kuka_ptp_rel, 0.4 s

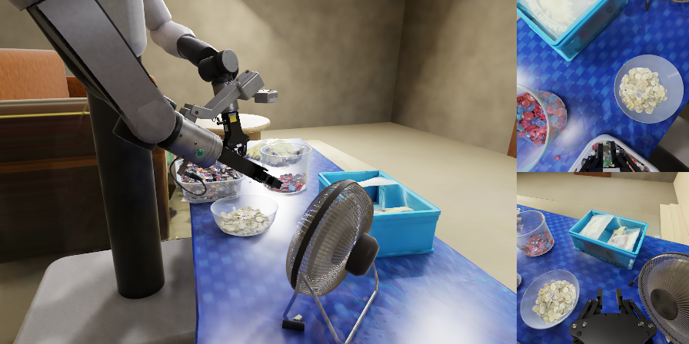R joints -46 59 -19 -92 44 -26 -4, 259 -341 173, 79 24 -56, 28 -96 -2, 22. L joints -28 18 80 -85 -59 56 26, 280 -31 113, 14 -20 -97, -82 -58 0, 12. Camera 60 -903 396, 28 90 -33, 95 -30 0

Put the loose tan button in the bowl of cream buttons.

R: GRIP(20.9)
L: PTP_REL {A1 -5.88, A2 -10.06, A3 11.80, A4 6.55, A5 7.21, A6 -2.85, A7 -10.94}
L: GRIP(9.5)
